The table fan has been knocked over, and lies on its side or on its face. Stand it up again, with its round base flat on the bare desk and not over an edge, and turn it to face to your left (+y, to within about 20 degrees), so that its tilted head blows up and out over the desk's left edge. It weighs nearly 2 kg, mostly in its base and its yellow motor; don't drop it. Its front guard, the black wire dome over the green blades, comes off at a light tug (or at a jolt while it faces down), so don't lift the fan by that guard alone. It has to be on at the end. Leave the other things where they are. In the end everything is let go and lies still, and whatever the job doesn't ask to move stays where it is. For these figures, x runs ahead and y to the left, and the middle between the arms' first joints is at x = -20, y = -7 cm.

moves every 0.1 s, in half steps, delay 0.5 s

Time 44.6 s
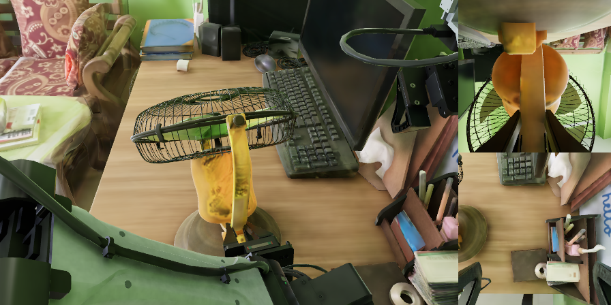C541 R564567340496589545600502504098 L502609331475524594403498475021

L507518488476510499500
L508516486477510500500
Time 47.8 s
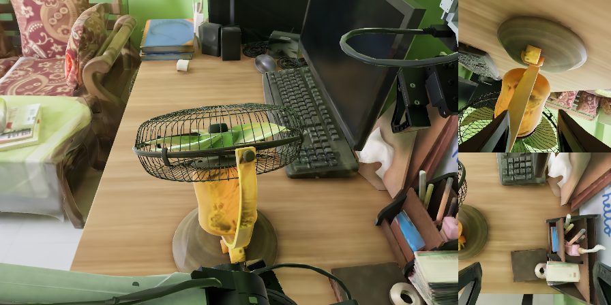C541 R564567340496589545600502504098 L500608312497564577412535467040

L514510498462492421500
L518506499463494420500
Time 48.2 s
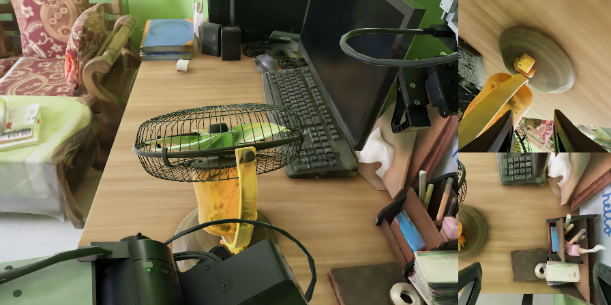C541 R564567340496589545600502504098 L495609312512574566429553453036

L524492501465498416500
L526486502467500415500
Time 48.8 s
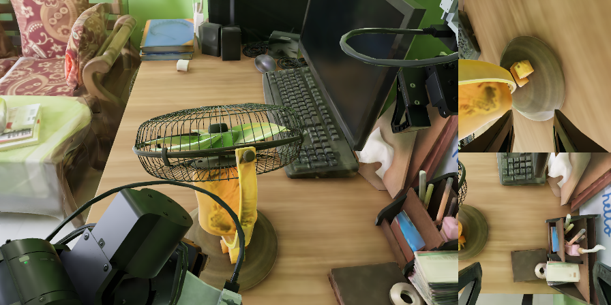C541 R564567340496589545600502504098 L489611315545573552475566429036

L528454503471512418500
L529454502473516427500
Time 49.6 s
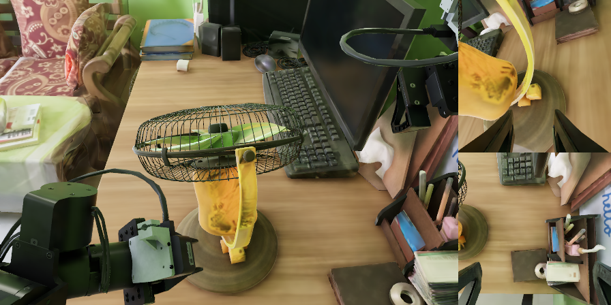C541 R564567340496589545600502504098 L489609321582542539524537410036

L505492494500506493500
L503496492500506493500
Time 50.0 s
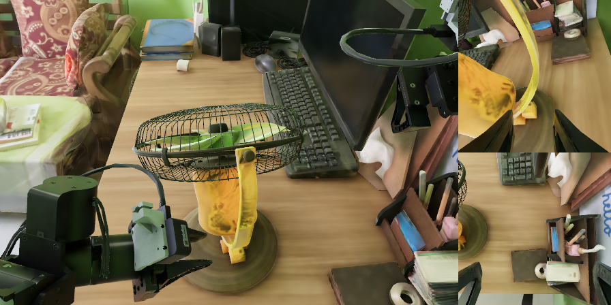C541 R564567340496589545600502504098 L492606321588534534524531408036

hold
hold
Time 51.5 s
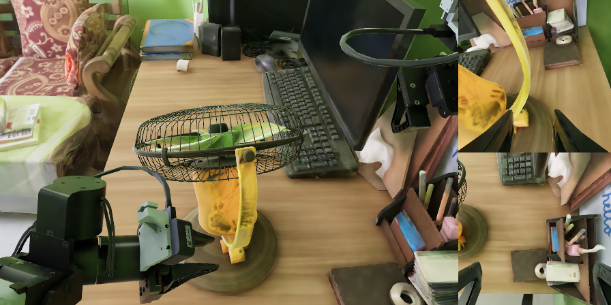C541 R564567340496589545600502504098 L496608319590534527518525405036

L546476532511492498500
L536474529510492497500
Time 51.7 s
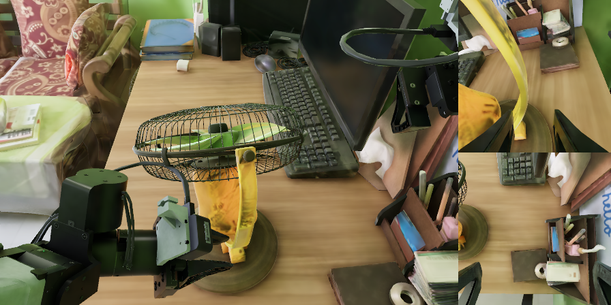C541 R564567340496589545600502504098 L502608320591535523515525404036

L521474526510492497464
L514476521510494497464
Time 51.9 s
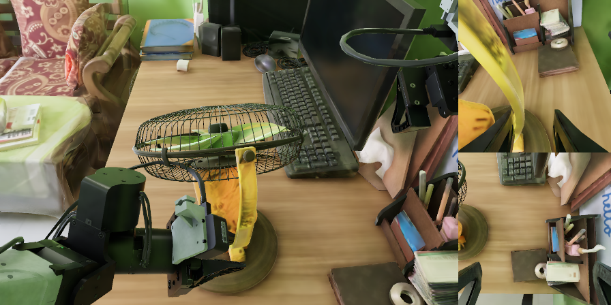C541 R564567340496589545600502504098 L506609321590536522514524404036

L512482511507498498486
L510488503500500497492
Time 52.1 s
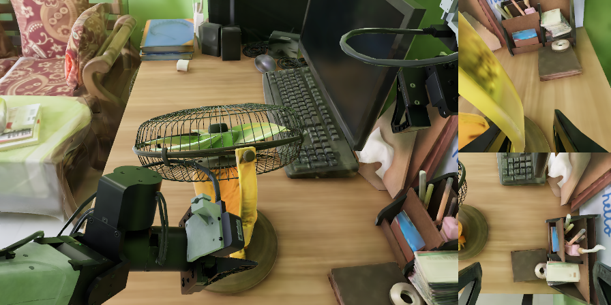C541 R564567340496589545600502504098 L510610322590537522514524404036

L510488503500500497492
L510488503500500497492
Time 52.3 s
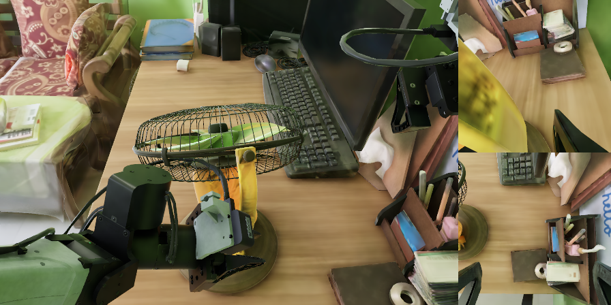C541 R564567340496589545600502504098 L511609323590536524515525405025

L517488510498488496492
L524486515498478496492
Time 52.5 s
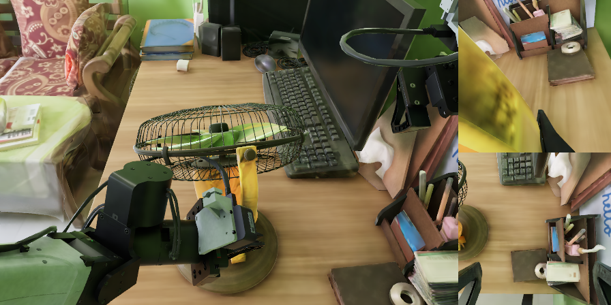C541 R564567340496589545600502504098 L511608325589536527517529406009

L529486524498464496492
L529486532496456495492
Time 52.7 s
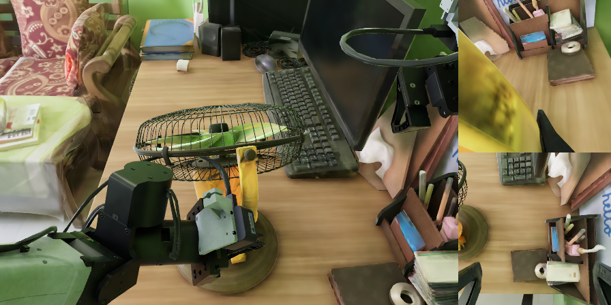C541 R564567340496589545600502504098 L511608325589536527517529406009

L527486540498446493492
L524486551498438493492
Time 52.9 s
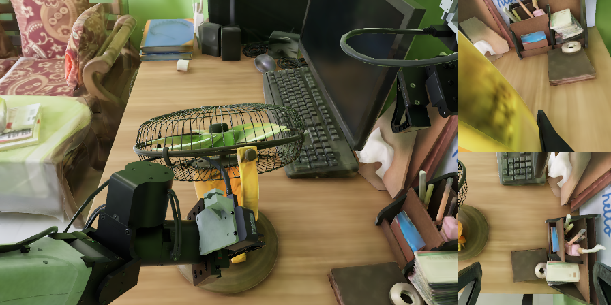C541 R564567340496589545600502504098 L512608325589536528518530406009

L519486562498430493492
L510486570498424493492
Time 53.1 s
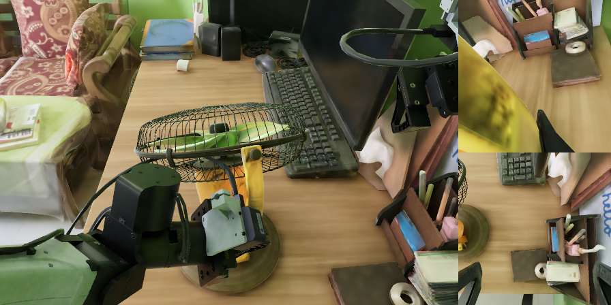C541 R564567340496589545600502504098 L514608326588536532521531407008

L499488577498420493492
L490488583499416494492
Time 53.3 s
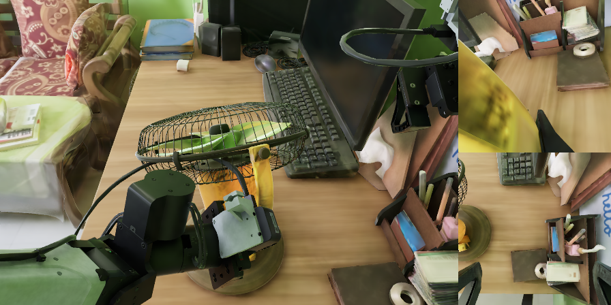C541 R564567340496589545600502504098 L518608327584536541531532410008

L479488584499414494492
L469488587501410496492
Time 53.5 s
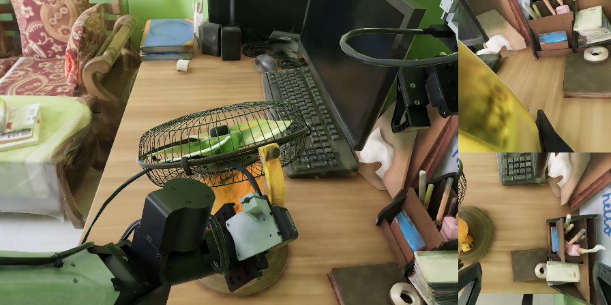C541 R564567340496589545600502504098 L521608328580536548538532413008

L457490587501408496492
L445490586502404497492
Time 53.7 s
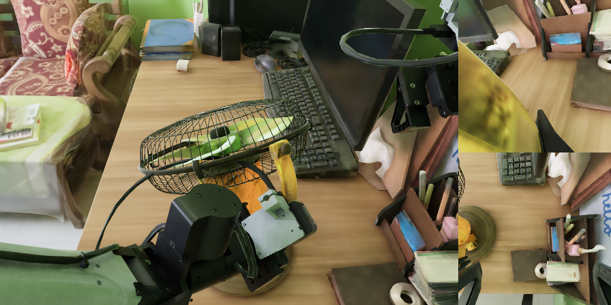C541 R564567340496589545600502504098 L526608331572536560551531420008

L435492583504404498492
L425492579504402501492
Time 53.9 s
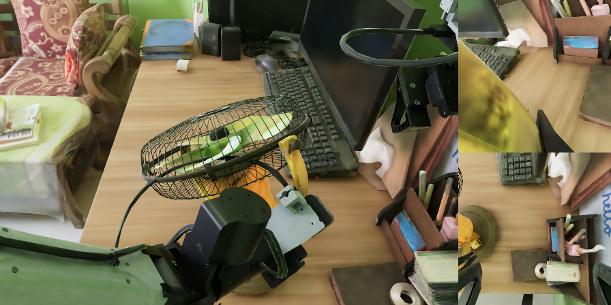C541 R564567340496589545600502504098 L529608335563536568561531427008

L416494575504402501492
L410496570505402504492
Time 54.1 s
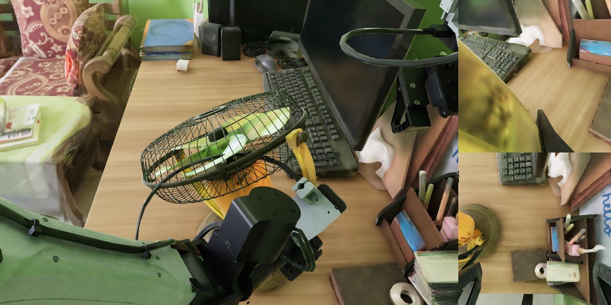C541 R564567340496589545600502504098 L531608339553537576571531436008

L404498561505404506492
L402500554507406508492
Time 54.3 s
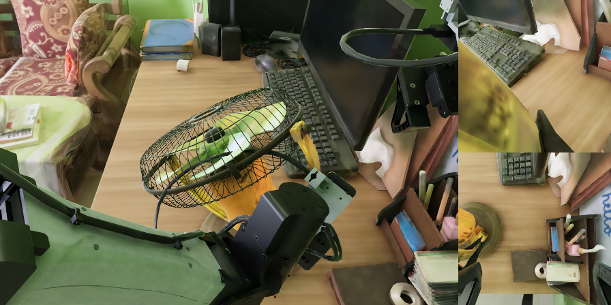C541 R564567340496589545600502504098 L533607344541536583580530447008

L400500543506414509492
L399500534507420510492
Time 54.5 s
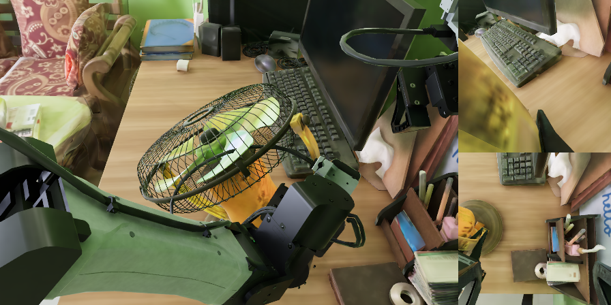C541 R564567340496589545600502504098 L533607350528537589588529461008

L422500521506446512514
L446502509508472513508
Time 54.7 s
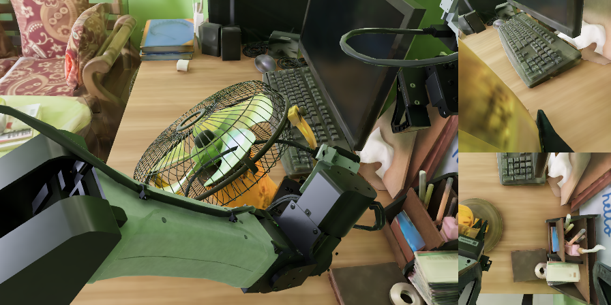C541 R564567340496589545600502504098 L532606355513537592593528476008

L469502504506492515530
L486494509508502519521
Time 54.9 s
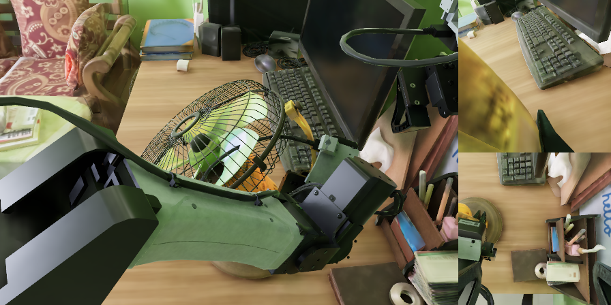C541 R564567340496589545600502504098 L530606359498537593596527492008

L484486498508502519512
L483486482510500517500
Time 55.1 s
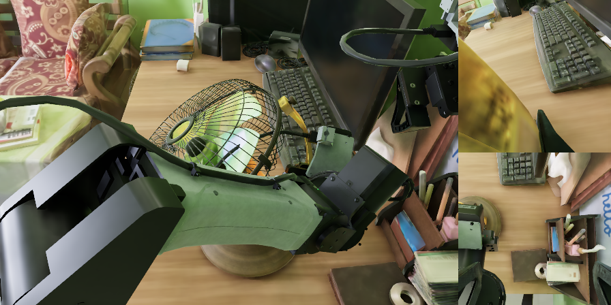C541 R564567340496589545600502504098 L528606362486538592597525504010

L481488453511498518500
L483478432514498515500
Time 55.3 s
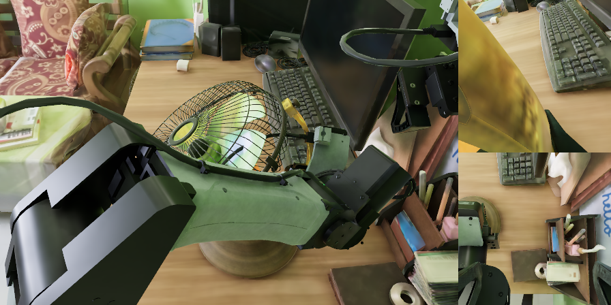C541 R564567340496589545600502504098 L528608362486538591597524505028

L492468411513500512515
L494460405514500508515
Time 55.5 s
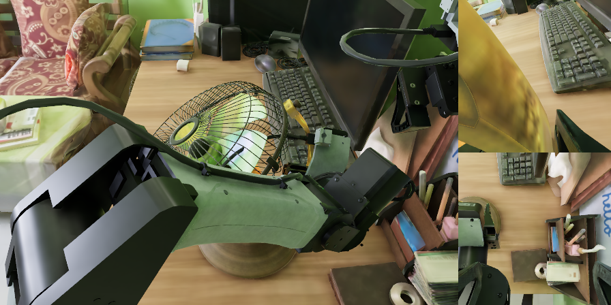C541 R564567340496589545600502504098 L529607362487536592597524504039

L497466415511500508523
L495478426508502513516
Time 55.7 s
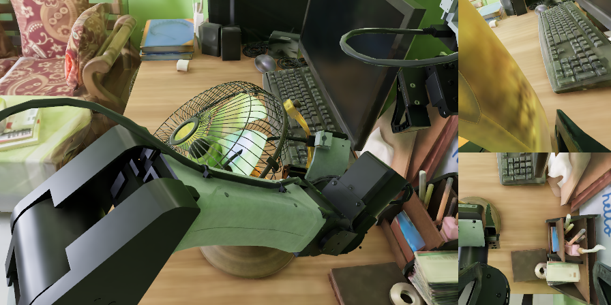C541 R564567340496589545600502504098 L528609360487536592596527503039

L490488447505502516508
L486490462505502516500
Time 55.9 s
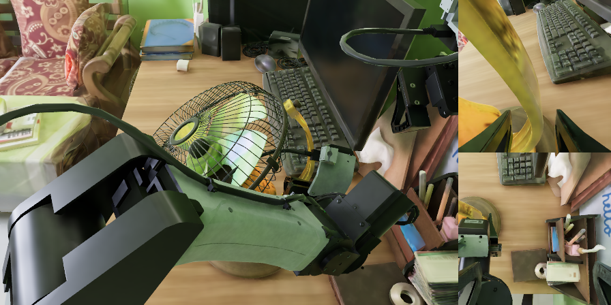C541 R564567340496589545600502504098 L530610353489534593596529500047

L477486480505498516500
L472482491506496515500
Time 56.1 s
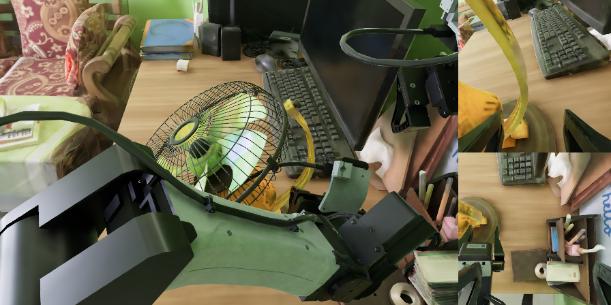C541 R564567340496589545600502504098 L533607345493532594596526498062

L470480497506494515500
L468480499508494513500
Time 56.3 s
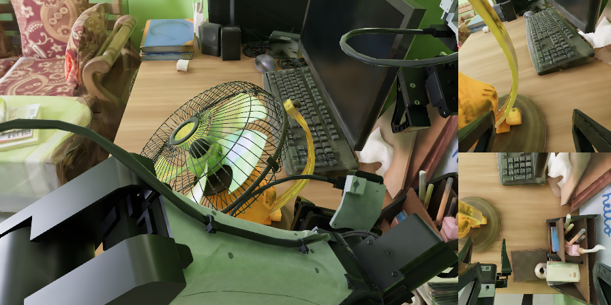C541 R564567340496589545600502504098 L536608340496532595596527495069

L470480500508494513500
L470478500508494513500
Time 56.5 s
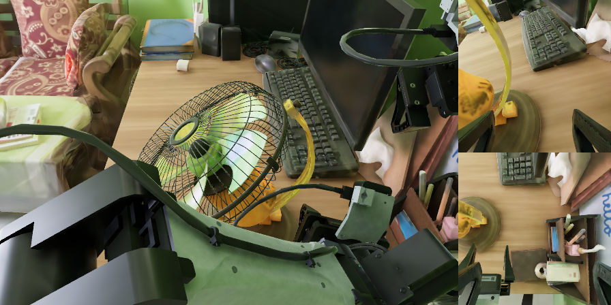C541 R564567340496589545600502504098 L537609337498533594596527493069

L476480499506496512500
L483486500504498511500
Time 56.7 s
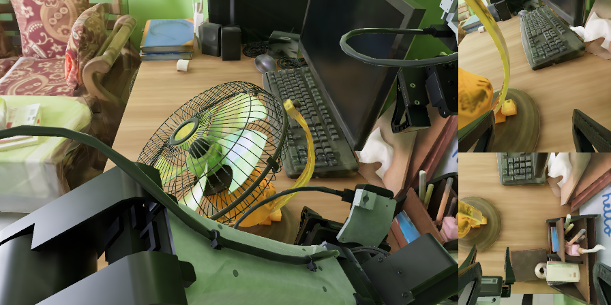C541 R564567340496589545600502504098 L537609337498533594596528493069

L490496500501498508500
L496504499
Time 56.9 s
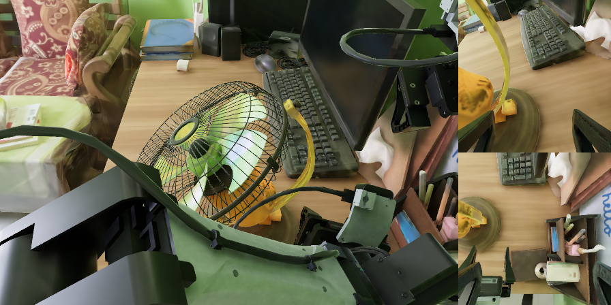C541 R564567340496589545600502504098 L536609337497533595596528493069

L500504500
L504504501
